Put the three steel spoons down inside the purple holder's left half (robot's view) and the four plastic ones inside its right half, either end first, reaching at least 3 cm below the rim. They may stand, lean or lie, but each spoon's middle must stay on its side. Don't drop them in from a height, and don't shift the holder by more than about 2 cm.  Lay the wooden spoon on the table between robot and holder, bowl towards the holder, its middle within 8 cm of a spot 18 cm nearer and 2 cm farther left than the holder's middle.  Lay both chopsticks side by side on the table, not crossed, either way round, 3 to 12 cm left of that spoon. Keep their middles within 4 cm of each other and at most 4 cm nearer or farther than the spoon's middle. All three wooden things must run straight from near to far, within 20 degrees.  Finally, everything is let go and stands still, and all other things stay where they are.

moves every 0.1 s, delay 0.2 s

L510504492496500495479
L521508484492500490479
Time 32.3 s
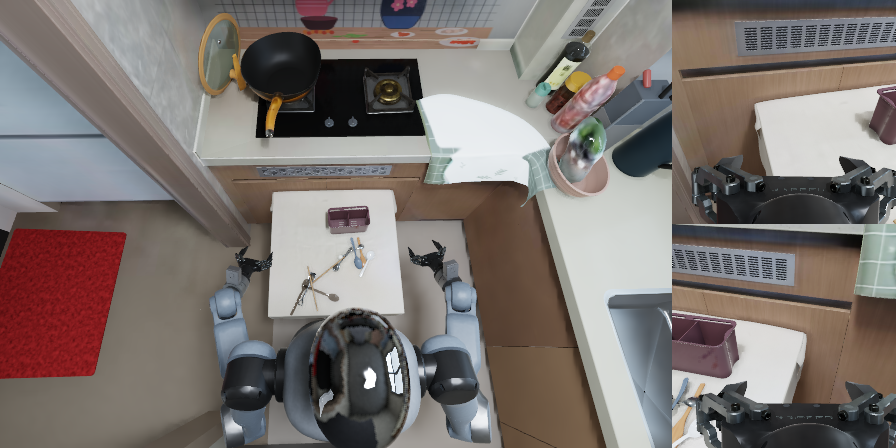C570 R592804343475555580595501530103e596750196 L428808338520557580597498477104e443756193

L528509479491499489471
L529510479491499489482e495492487
L527508482492499490490e489491488
L523510481492498493485
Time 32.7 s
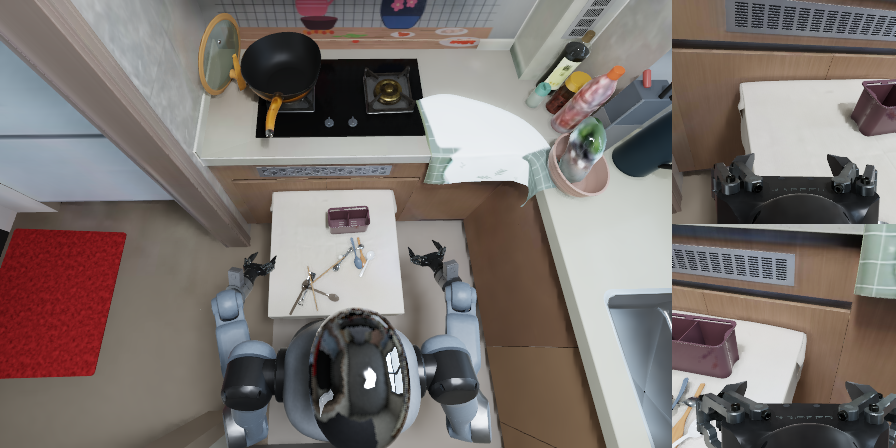C570 R592804343475555580595501530103e596750196 L436812332527562574596483479077e444756191

L528511479492497492487
L530511478492496491491e484486484
L528510479492496493486e461478483
L528514475491498495488
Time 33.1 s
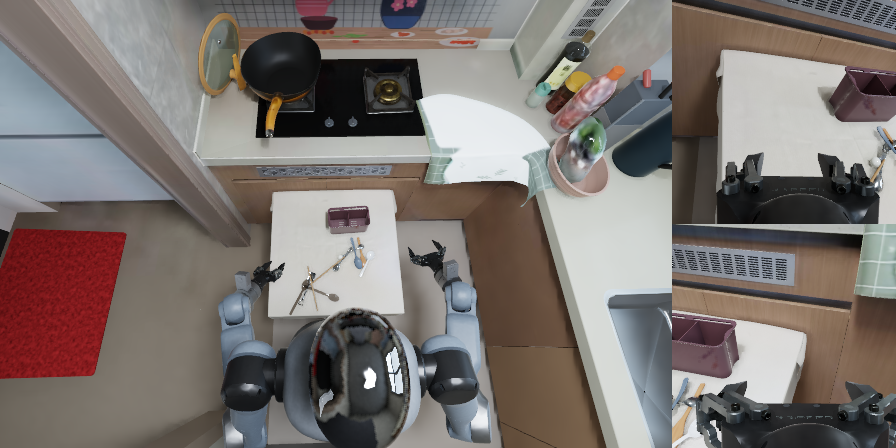C570 R592804343475555580595501530103e596750196 L447816324532567567594469486060e443753187

L531513476492498494491
L529513477492497495486
L529512477491496496488e484490496
L530512477491496496492e485491498
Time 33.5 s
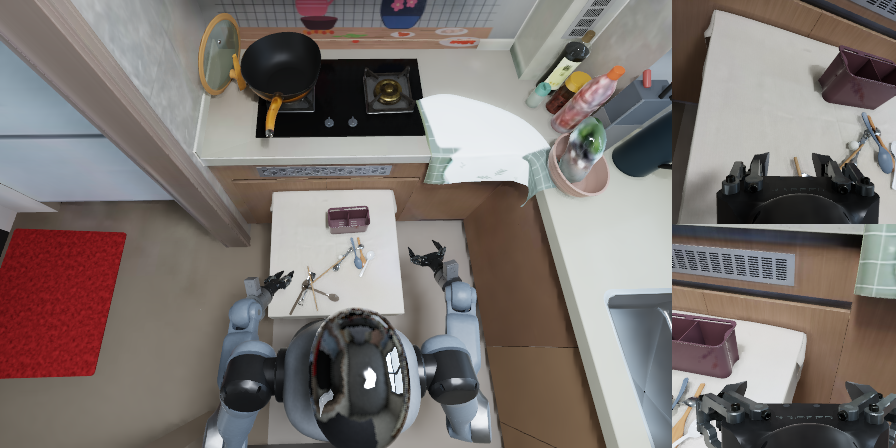C570 R592804343475555580595501530103e596750196 L458821315534571561592460495046e432746182

L529513477489497497490
L529514477487496497491
L523509485490497498494e484500511
L522508487488498499500e477503521
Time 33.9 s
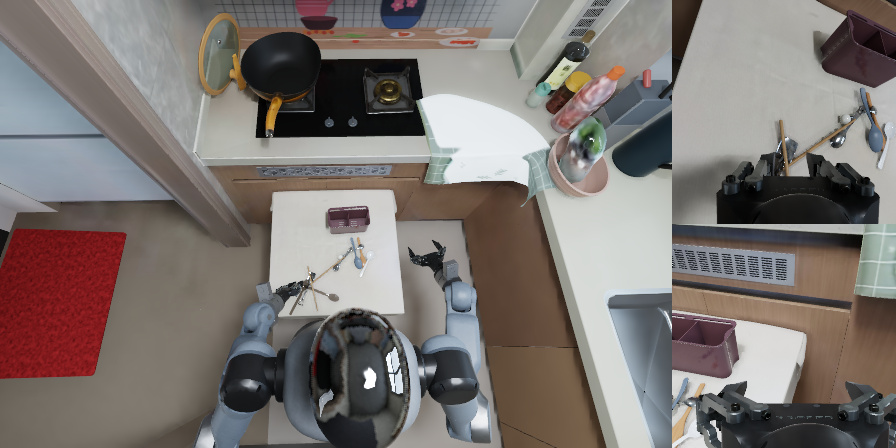C570 R592804343475555580595501530103e596750196 L469827305534579552590457508033e427744182

L519509486485497501500
L515504493491499501500
L512503495490500502500e487508527
L511507492485499504500e485512538
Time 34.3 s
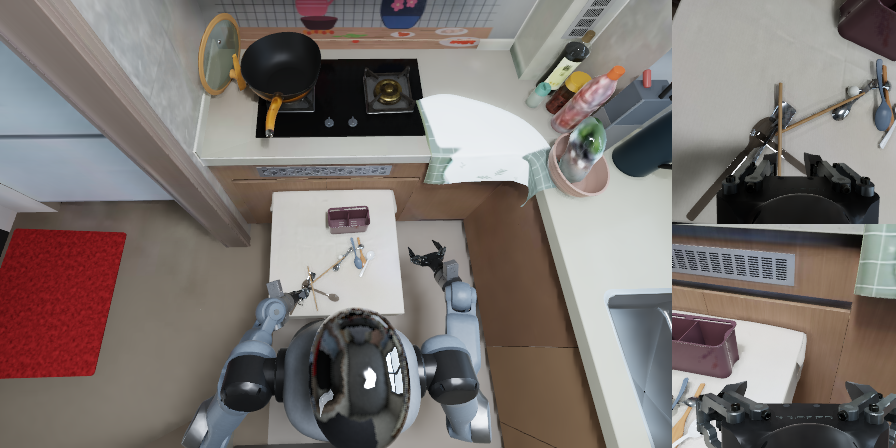C570 R592804343475555580595501530103e596750196 L477832298532587538589459520030e421746190

L508503499492500503500
L508503498491501503500
L506506493486501505500e501515537
L507501502491501503500e493509534
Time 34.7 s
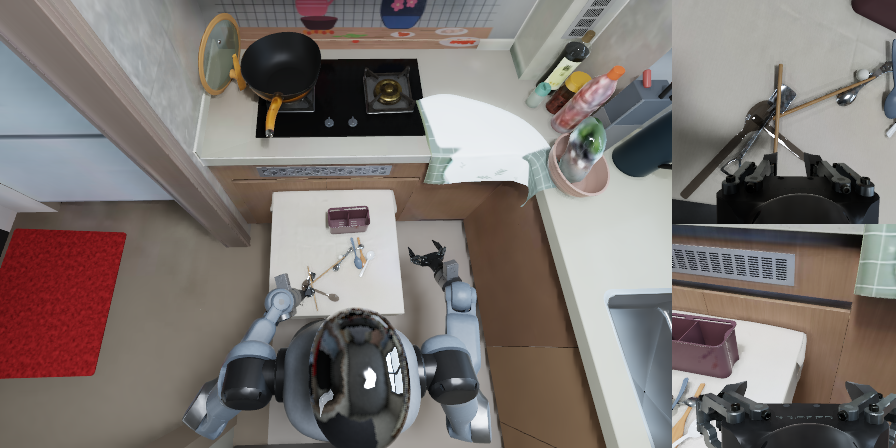C570 R592804343475555580595501530103e596750196 L480833296528592526590465526030e418749199

L502503500491502505500
L502505496487503506500
L506502501491502503500e497506536
L502503502490502505500e492502543
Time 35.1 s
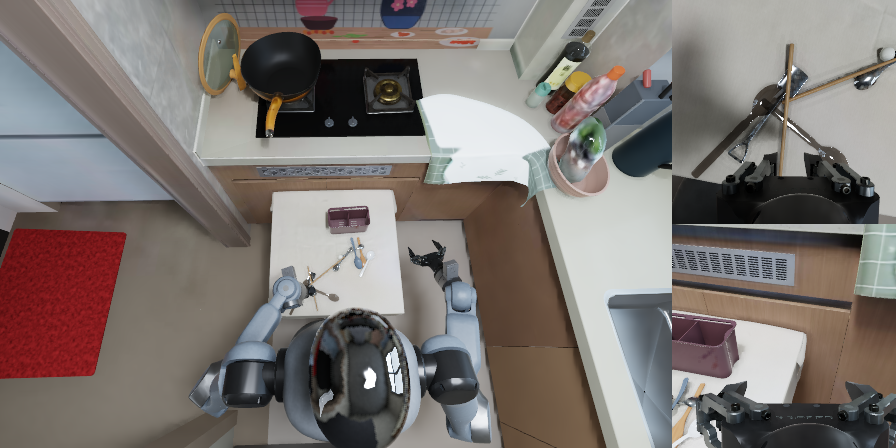C570 R592804343475555580595501530103e596750196 L481835292520598506593479529030e418754214

L500504497486504508500
L504504501486505508500
L498506501486506509500e473470595
L494505504492504506500
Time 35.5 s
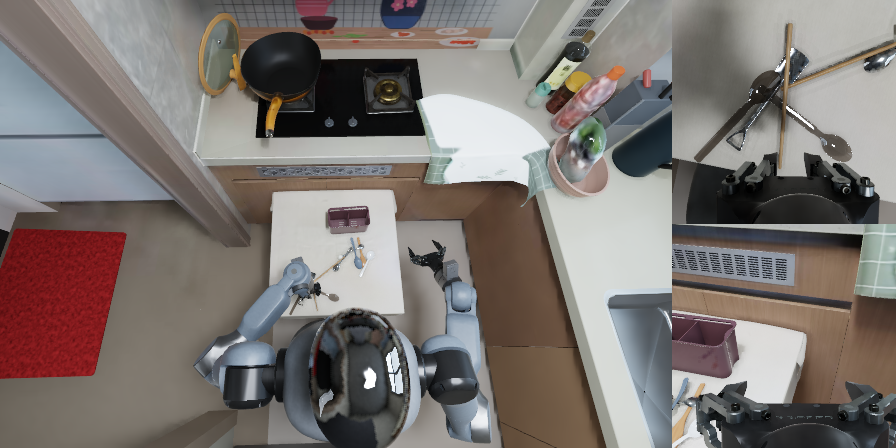C570 R592804343475555580595501530103e596750196 L484836290513598487595491528030e416755233

L494502506499501503500
L498501499
hold
hold
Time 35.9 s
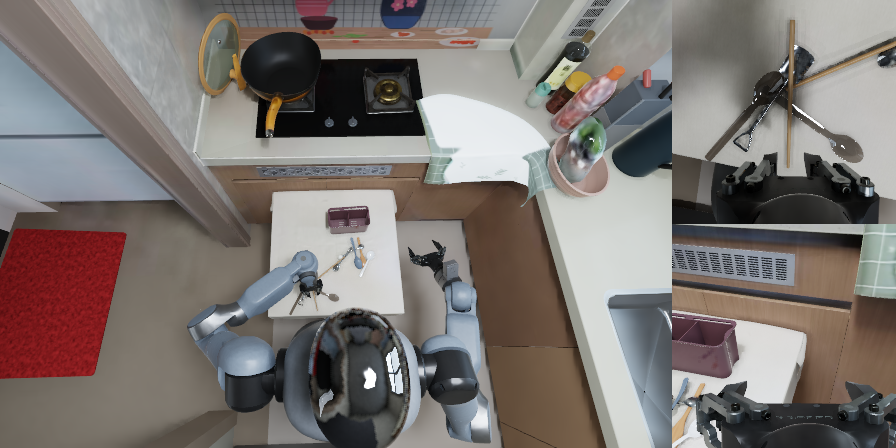C570 R592804343475555580595501530103e596750196 L483837291506597478597500525030e410749253

hold
L500503500
L500506500
L499508500e494491514
L499508501e493488518
L497507504
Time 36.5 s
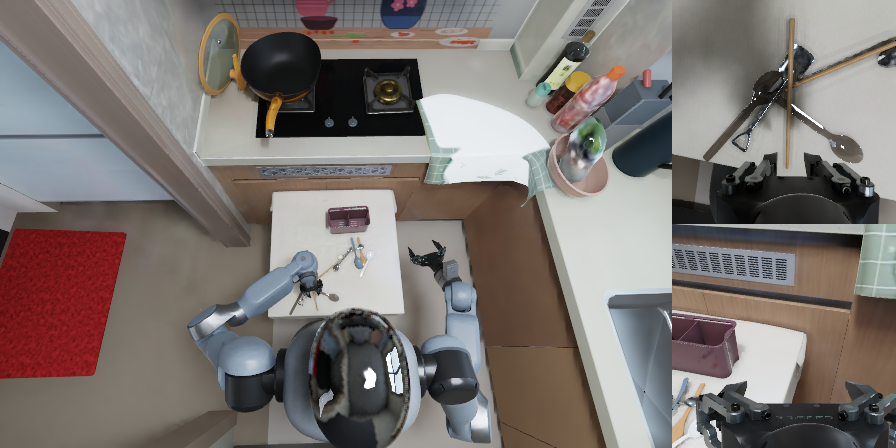C570 R592804343475555580595501530103e596750196 L483838291507597478597499525030e410748254

L499507503500501500500
L500507501e497491515
L499507503e495488519
L497506504
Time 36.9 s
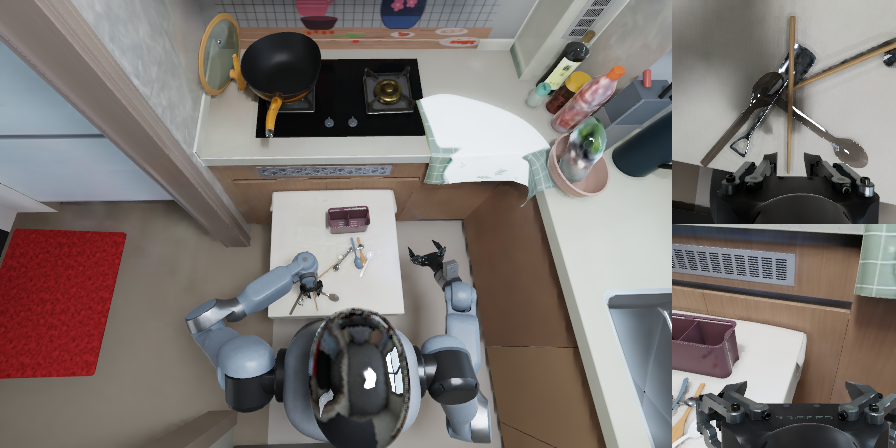C570 R592804343475555580595501530103e596750196 L483842291506597478597499524030e409746258

L498507502
L500507502e500493513
L500506502e499490516
L498505502
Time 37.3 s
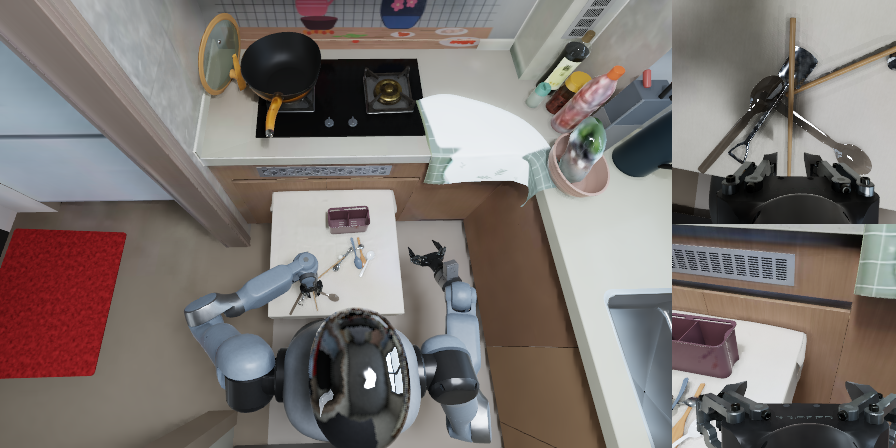C570 R592804343475555580595501530103e596750196 L483844291506597478597499524030e407743262

L499506499
L500507498
L501507497e501496509
L500506498e500494511
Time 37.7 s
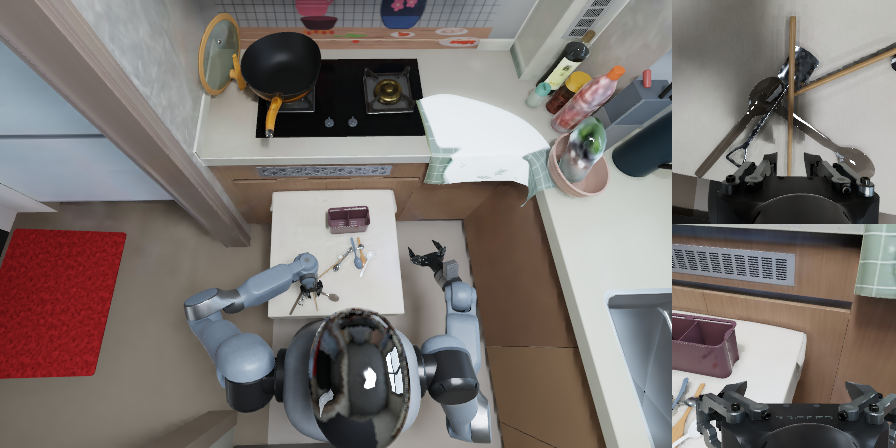C570 R592804343475555580595501530103e596750196 L483847291506597478597499524030e407741266

L499503501
L499503502
L500503501
L501503501
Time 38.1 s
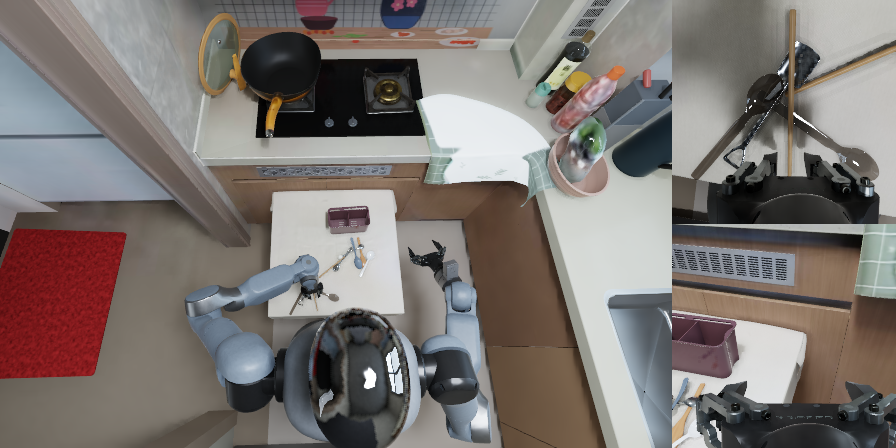C570 R592804343475555580595501530103e596750196 L483849290506597478597500524030e407739268

L501502501e501496508
L500502501e501495509
L499501502
L499502502
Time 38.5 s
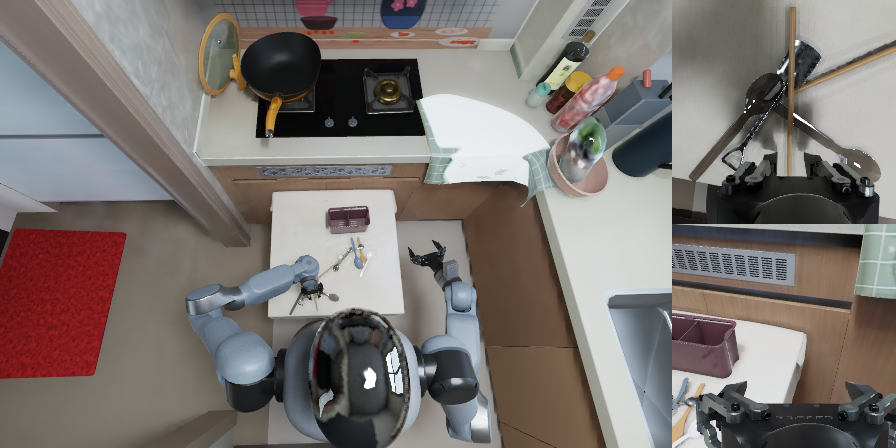C570 R592804343475555580595501530103e596750196 L483850290506597478597499524030e407739269

L500502501
L500502501
L501502500
L501502500
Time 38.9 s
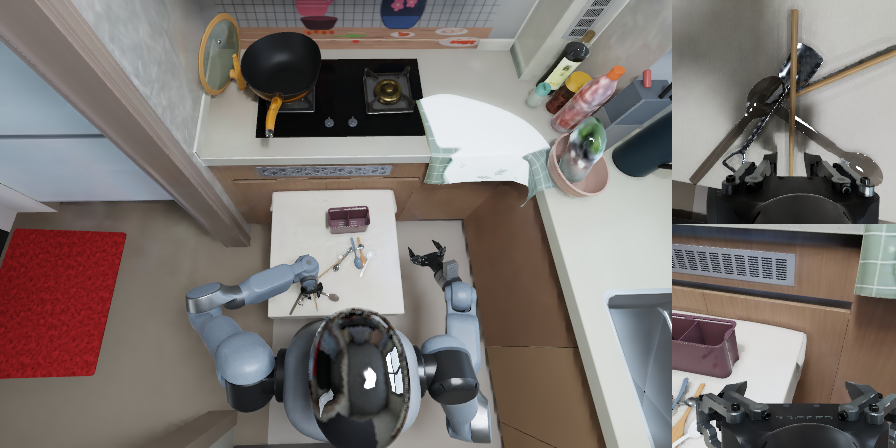C570 R592804343475555580595501530103e596750196 L483851291506597478597500524030e407738270

L501502500e502497506
L500502500e501497506
L500501502
L501502502
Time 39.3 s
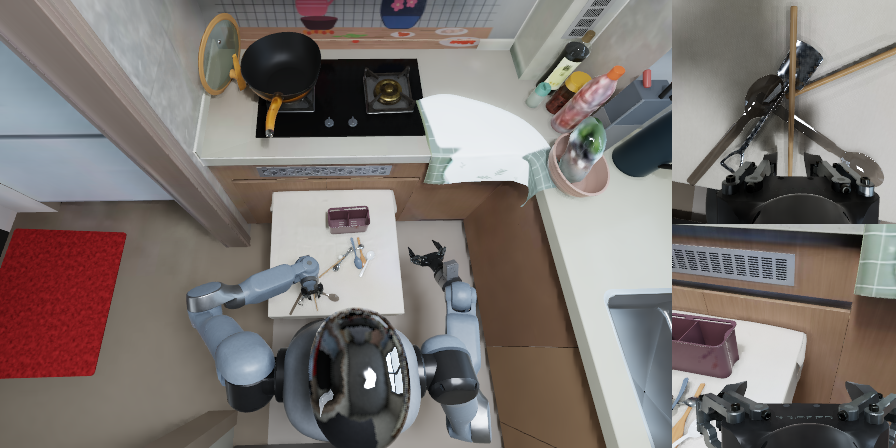C570 R592804343475555580595501530103e596750196 L483852290506597478597500524030e408738271

L501502501
L500500500
hold
hold
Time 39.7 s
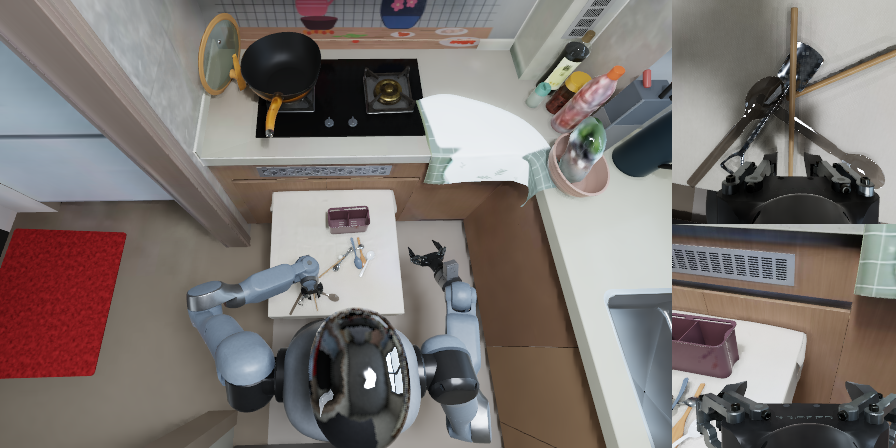C570 R592804343475555580595501530103e596750196 L483852290506597478597500524030e408738271

hold
L500501500500500500471
L500501500500500500471
L500501500500500500480
hold
L501496501
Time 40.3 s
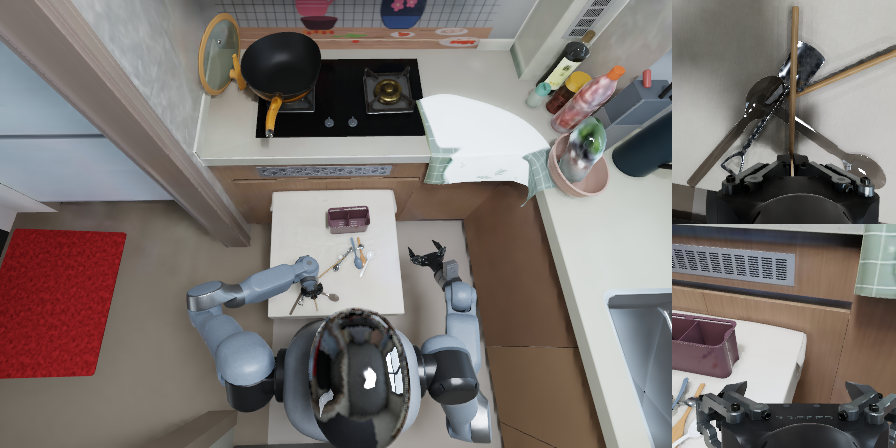C570 R592804343475555580595501530103e596750196 L483852290506597478597500524004e408738271

L501491501
L500474501
L500460502
L503471503
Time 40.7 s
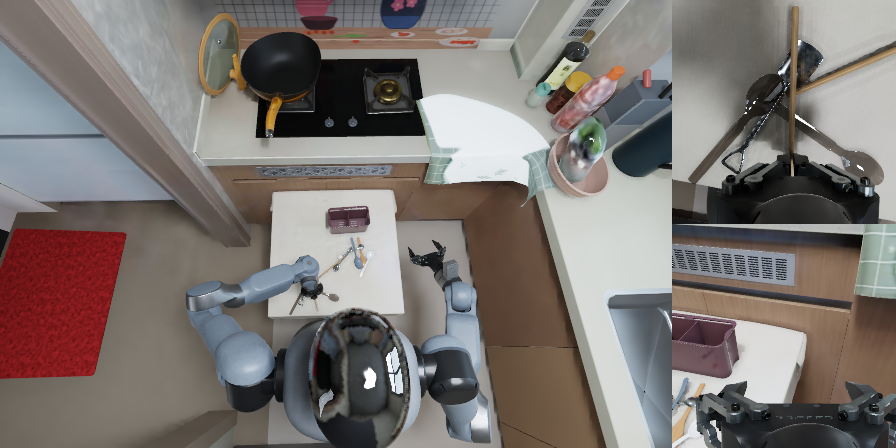C570 R592804343475555580595501530103e596750196 L482850290506597477597500524004e407737271

L504489501
L500499498
hold
hold
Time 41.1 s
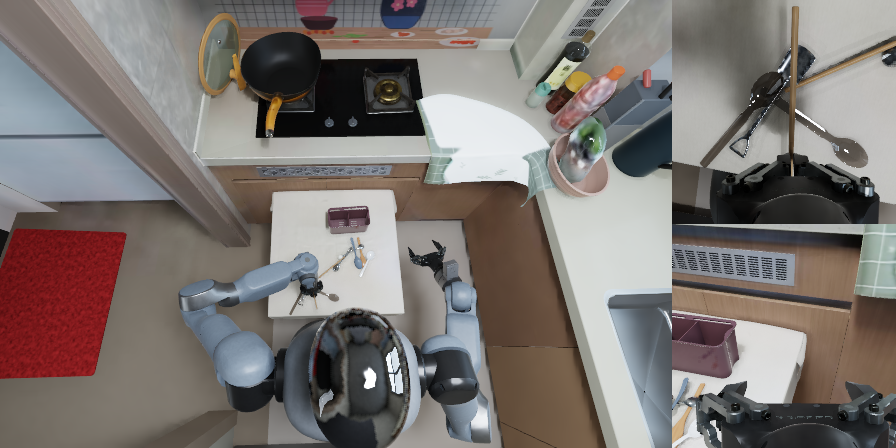C570 R592804343475555580595501530103e596750196 L483841291506597478597499524004e404734272

hold
L501495513500502500496
L502490528500505500496
L503488537501505500496
L502492538501505501496
L502496538500505501496e516490528
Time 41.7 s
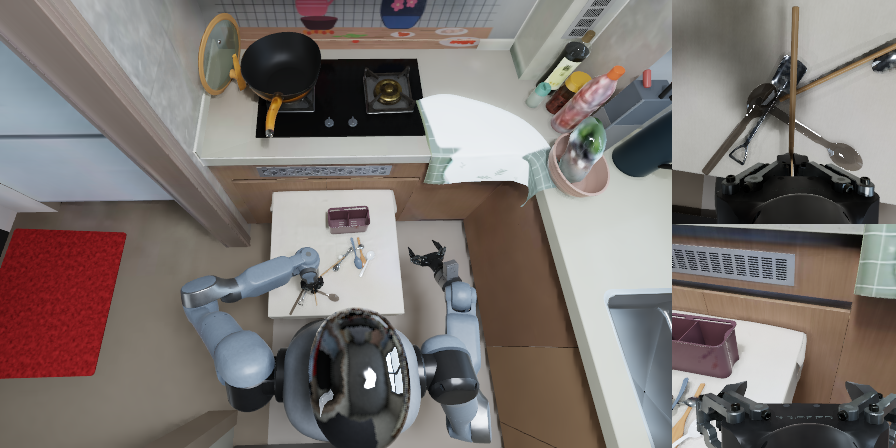C570 R592804343475555580595501530103e596750196 L483839296505597477598499519004e406733275

L502498540500505500496e516487529
L499500541501505500496
L500502539501505501496
L502503538500505501496
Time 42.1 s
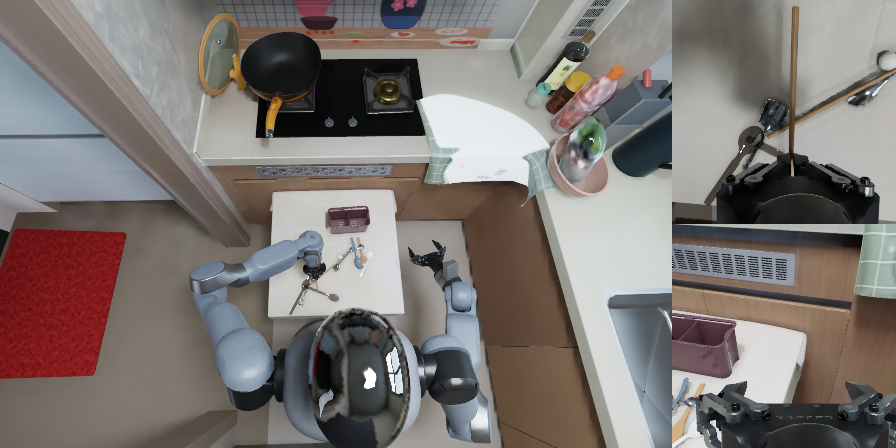C570 R592804343475555580595501530103e596750196 L484837311503597477599499511004e413730285

L502506538500504500496e523489525
L499510537501502500496e523488524
L497510535501502501496
L497507523
